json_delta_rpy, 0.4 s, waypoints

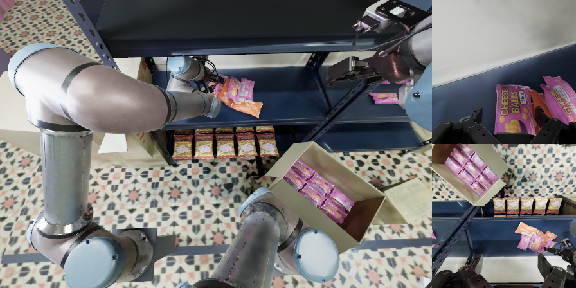R 373 -341 423, 46 -1 -89, 1 100 0, 87. L 747 -39 52, 48 -42 -77, -47 -86 18, 88. Camera 65 -19 747, 43 -2 -90, -3 -100 1

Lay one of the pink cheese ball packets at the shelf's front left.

{"left": {"position": {"x": 5.1, "y": -5.0, "z": -8.3}, "rotation": {"roll": 0.1, "pitch": 0.0, "yaw": 0.0}, "grip": 0.54}}
